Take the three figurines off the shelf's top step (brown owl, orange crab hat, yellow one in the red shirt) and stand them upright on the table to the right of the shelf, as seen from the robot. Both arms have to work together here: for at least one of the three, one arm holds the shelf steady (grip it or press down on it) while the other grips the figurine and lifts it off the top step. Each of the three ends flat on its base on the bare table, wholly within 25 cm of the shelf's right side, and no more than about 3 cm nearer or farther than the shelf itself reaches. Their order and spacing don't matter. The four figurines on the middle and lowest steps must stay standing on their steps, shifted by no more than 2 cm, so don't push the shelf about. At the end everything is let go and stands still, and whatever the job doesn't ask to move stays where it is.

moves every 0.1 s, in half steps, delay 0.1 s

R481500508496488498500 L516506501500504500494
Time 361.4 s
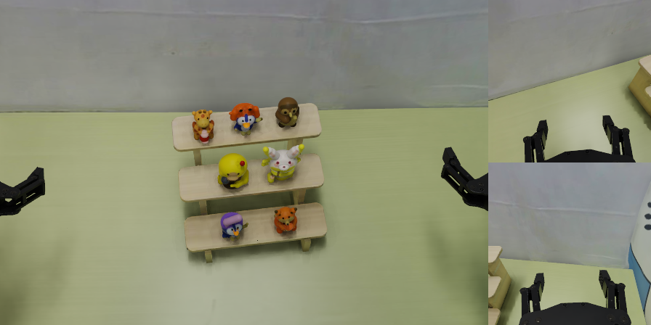C563 R572675341482527595598500519073e590666199 L430676336515557580598503480073e433665209

R464500517495478493500 L534514503498508500494
R447496527493466489500 L548522502498512500488
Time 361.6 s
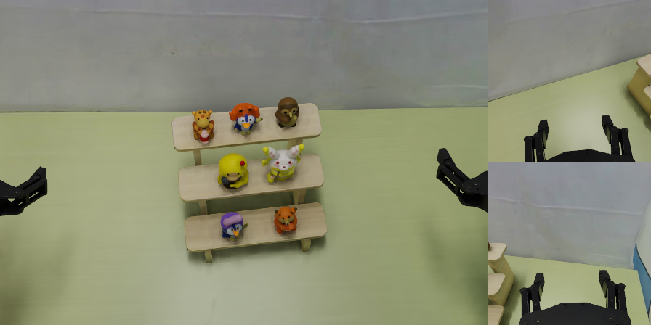C563 R568675342475530592596498526073e593666202 L433677336517558580597503477068e433665209

R435498530491458489500 L554524505498514500491
R432494536491456487493 L564528504496516500483
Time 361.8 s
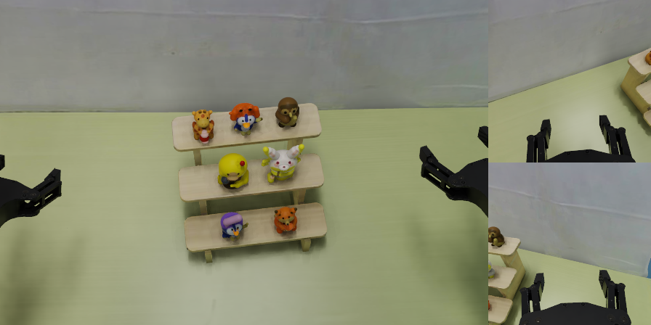C563 R561676345463534586591496541073e599666210 L439679336521558579596503473060e433665209

R430496538489454485493 L574530507496520500488
R432494538489452485492 L578532507498522500481
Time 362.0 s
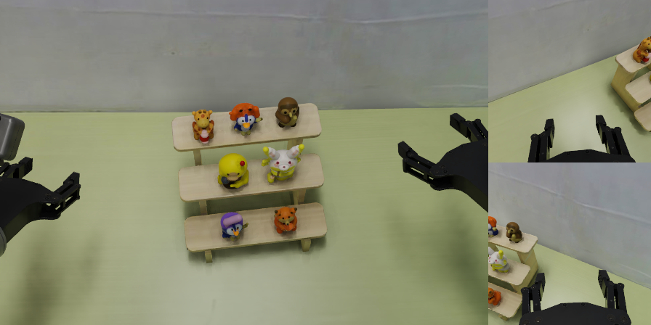C563 R553676348450540577582495556067e605665221 L446682337526559576594502466049e433666210

R440494537489452485500 L578534507498520500487
R447494533489452485495 L580534505496520500480
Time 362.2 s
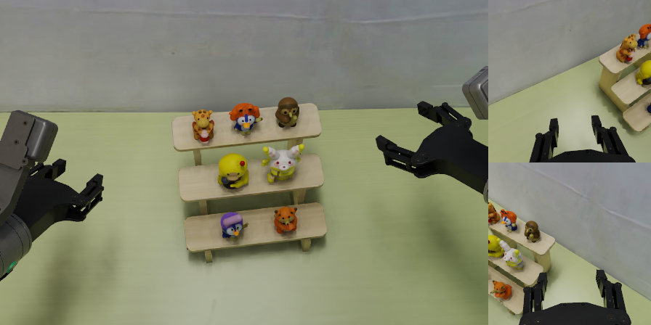C563 R546676350439546565570494571063e609661233 L454686338531560574591502459038e433666212

R451494532491452487500 L582532505496520498487
R455492532491452487500 L578532507498520498481
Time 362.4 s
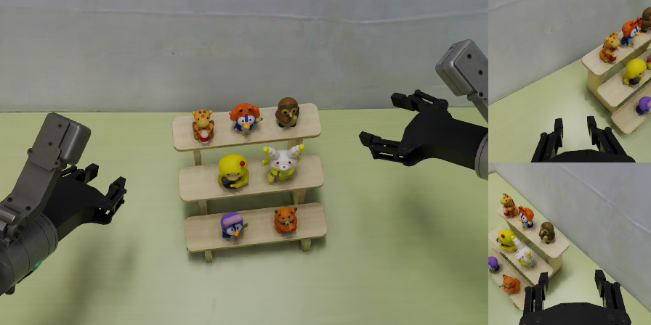C563 R541676352433550554560494580062e612658242 L460688338535560571589502455030e433666213

R455494532489454485500 L576532507498520500487
R457492534491456485500 L568528504496518500487
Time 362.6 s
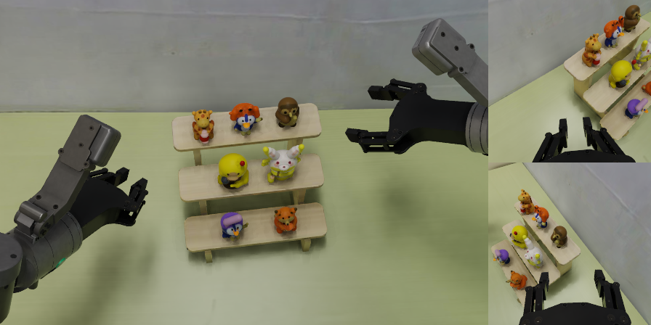C563 R535677355426557535540496591061e611651257 L469692339542561567585501447015e433666216

R455492530491458487500 L560522503498514500493
R465494527493466489495 L548518504498512500489
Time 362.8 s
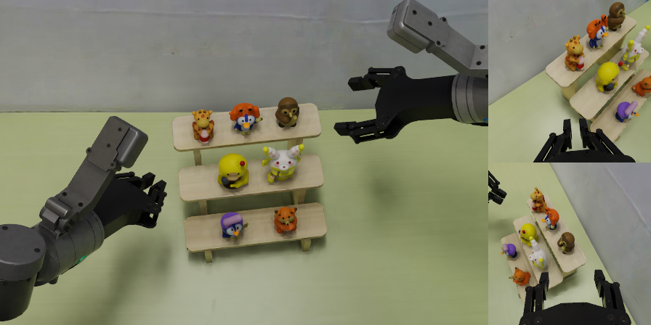C563 R531677357424561521525498597061e607644268 L475695339545562565582501443007e434666219

R472492522495474491495 L542518504498510500493
R487494513496486496500e482458541 L522508504
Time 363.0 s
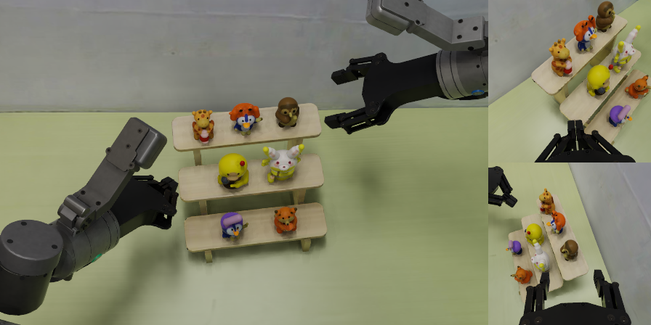C563 R528676359424564512515499599057e603639275 L479697340547562562580500440000e434667220

R495496508e501476516 L510502501
R508502505
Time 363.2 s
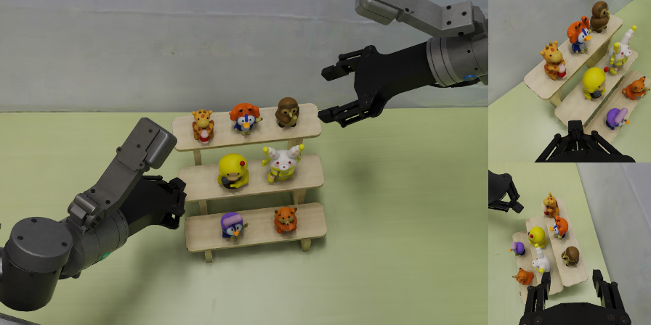C563 R527676360424564510513500599056e601636277 L480697340548562562579500439000e435667221

R504500502
hold
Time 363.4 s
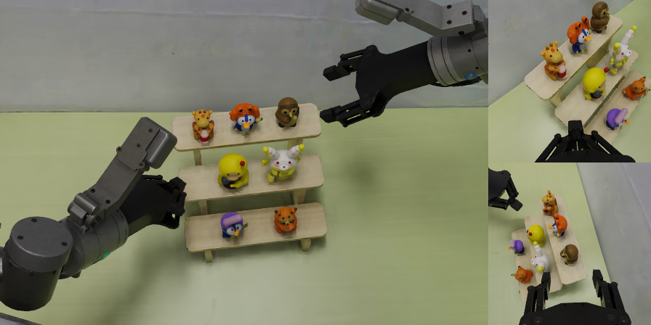C563 R527676360424564510513500599056e602636278 L480697340548562562579500439000e435667221

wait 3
L511506511
L518512518
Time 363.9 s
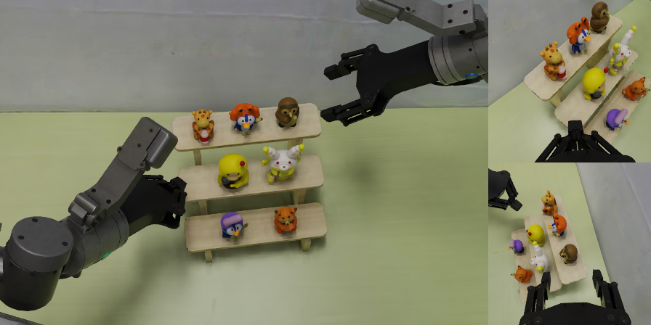C563 R527676360424564510513500599056e602635278 L481697341547562562579500439000e435667222

L515510511
L511512509
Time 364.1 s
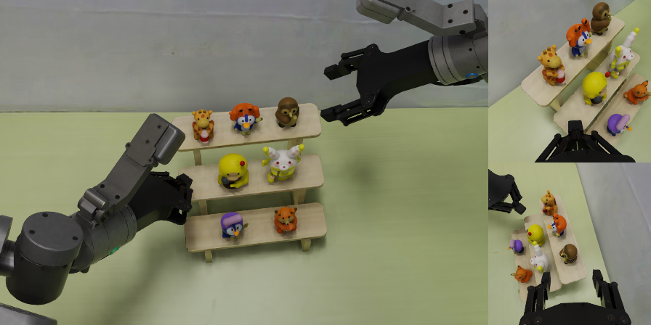C563 R527676360424564510513500599056e602635278 L483699342548562562579500439000e436667223

L511514511
L513512509
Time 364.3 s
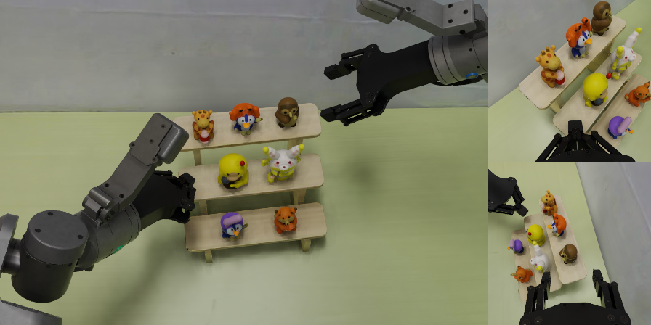C563 R527676360424564510513500599056e602635278 L484700343548562562579500439000e437668224

L509512509
L505512507
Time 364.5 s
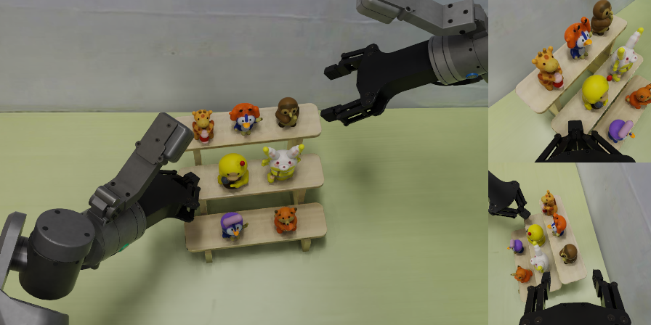C563 R527676360424564510513500599056e602635278 L485701344548562562579500439000e438668225

L504514502
L502518500
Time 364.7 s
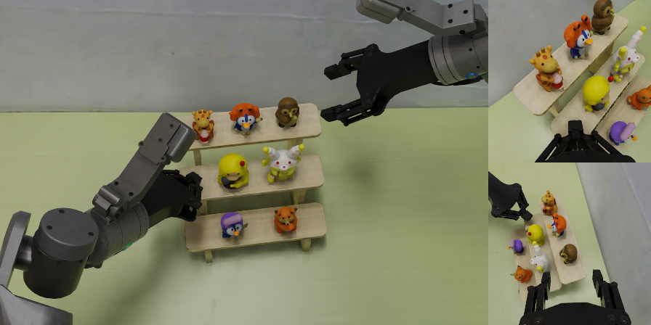C563 R527676360424564510513500599056e602635278 L485702344548562562579500439000e439668225

L500520498
L500514498
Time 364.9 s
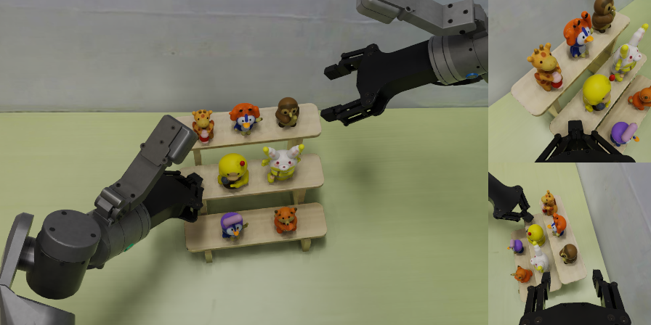C563 R527676360424564510513500599056e602635278 L485704345548562562579500439000e439668225

L500508498
L498506498
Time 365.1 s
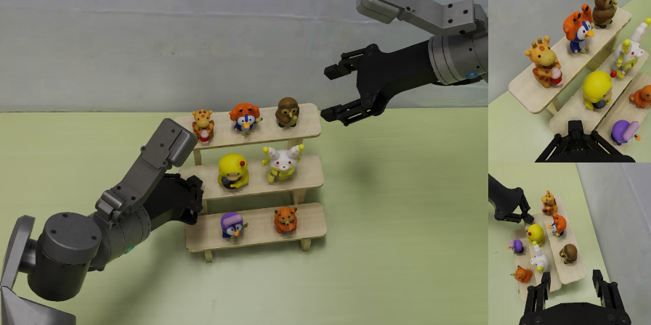C563 R527676360424564510513500599056e602635278 L485705344548562562579500439000e439668224

L498508496
L496508496
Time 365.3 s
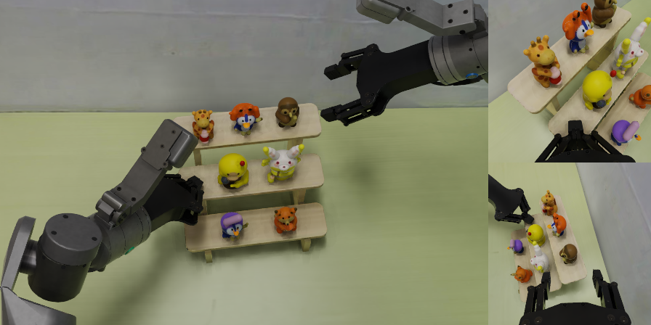C563 R527676360424564510513500599056e602635278 L485705344548562562579500439000e439668224

L496510496
L496510496
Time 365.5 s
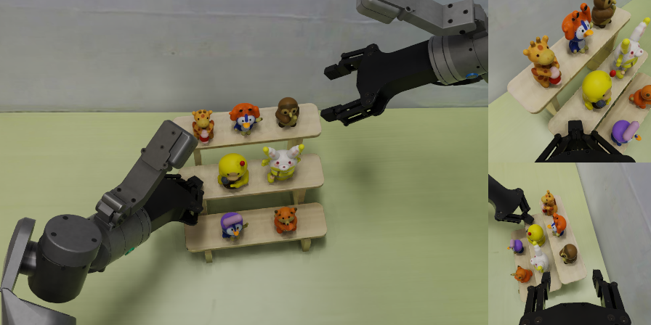C563 R527676360424564510513500599056e602635278 L485705344548561563579500439000e439668224

L496510496
L496510496
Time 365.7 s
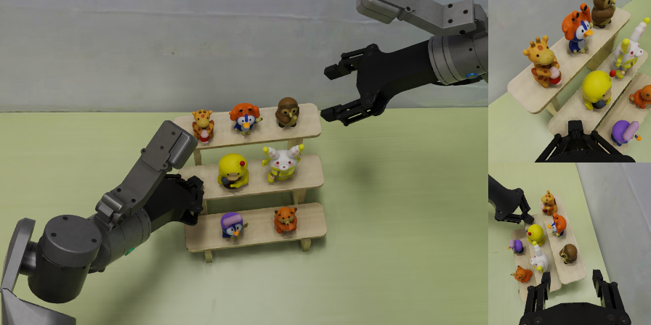C563 R527676360424564510513500599056e602636278 L485705344548561563579501439000e439668224

L496510496
L496510496
L497512494
R484516501 L495512493
R466532501 L495512493
R454544498 L497512494
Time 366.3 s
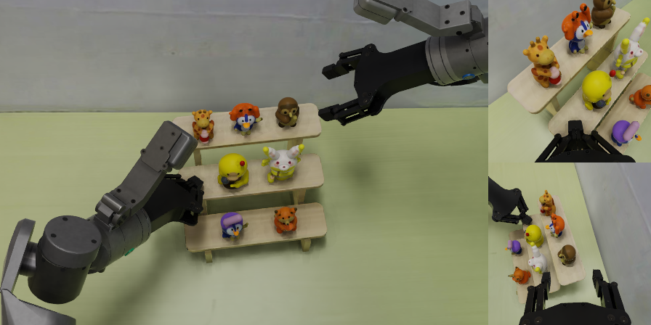C563 R525677361424564511513499599056e600636278 L485705344548561563579501439000e439668224

R454546498 L496512496
R460538498e475496512 L496512496
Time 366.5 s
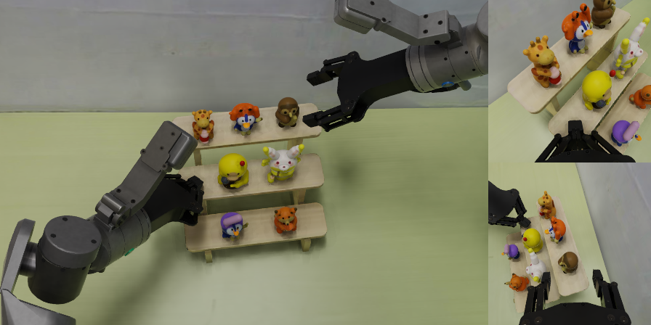C563 R521681361424564511513499599056e597637279 L485705344548561563579501439000e439668224

R466530499e481492512 L497512494
R480520502 L497512494
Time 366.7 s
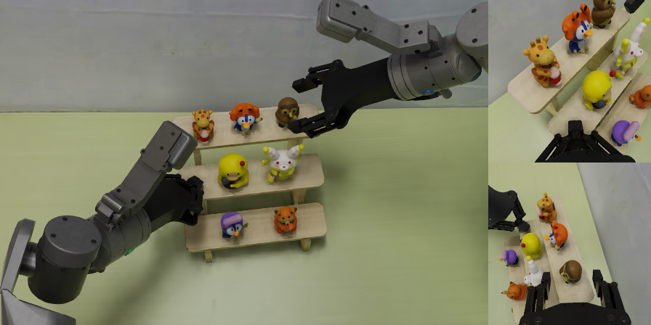C563 R516686361424564510513500599056e594637280 L485705344548561563579501439000e439668224

R482512500 L495512493
R490506501500498500460 L497512494
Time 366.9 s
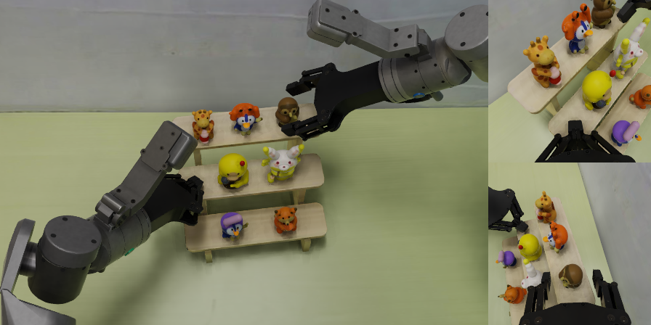C563 R515687361424564510513500599056e593636280 L485705344548561563579501439000e439668224

R496502500500498500460 L497512494
R498500498500500500460 L497512494
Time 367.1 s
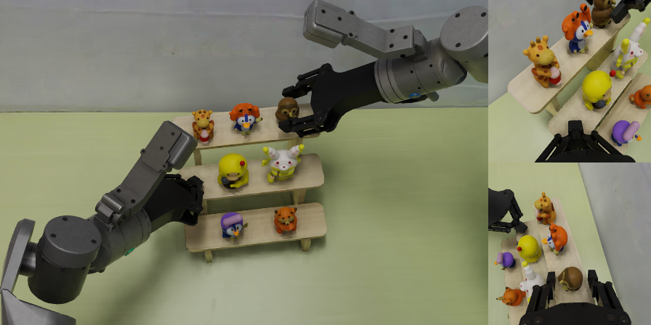C563 R514687361424564510513500599037e592636280 L485705344548561563579501439000e439668224

R496500498500500500471 L497512494
R498502498500500500471 L497512494
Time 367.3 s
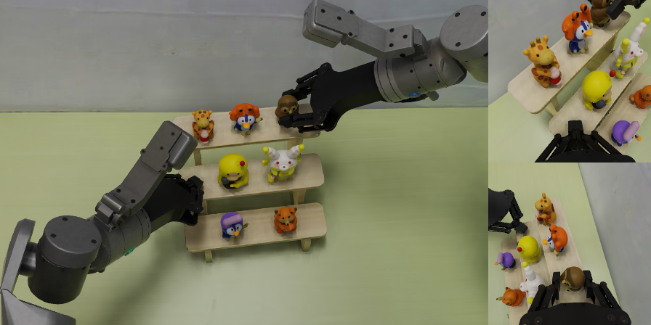C563 R514687361424564510512499599031e592636280 L485705344548561563579501439000e439668224

R500502498500500500471 L497512494
R500488498 L497512494
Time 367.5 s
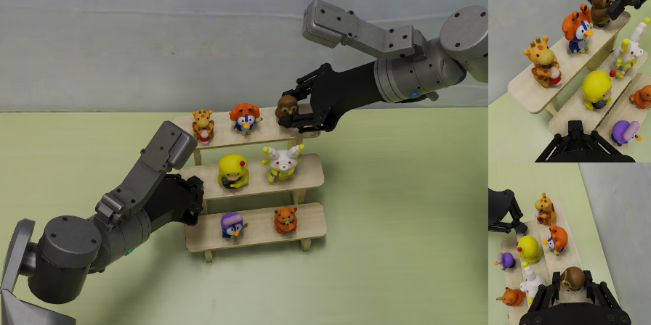C563 R514687361424564510512499599031e593636280 L485705344548561563579501439000e439668224

R500476500 L497512494
R500462500 L497512494
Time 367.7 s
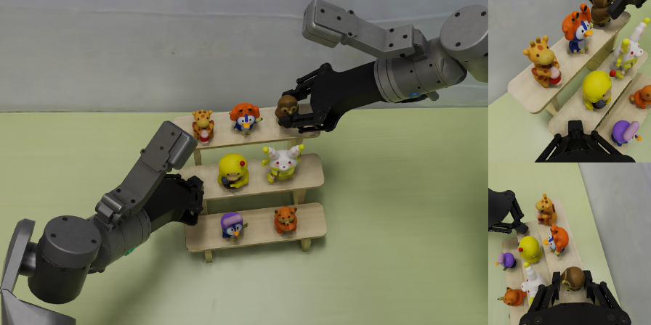C563 R514686361424564510513500599031e593636280 L485705344548561563579501439000e439668224

R498454500 L497512494
R498470502 L497512494
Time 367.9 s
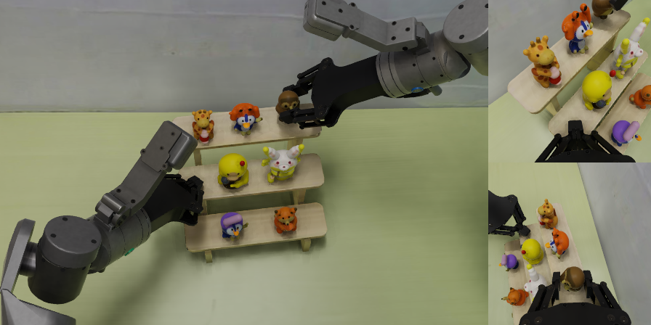C563 R514681361424564510513500599031e594635281 L485705344548561563579501439000e439668224

R500488502e508488505 L497512494
Re506490505 L497512494
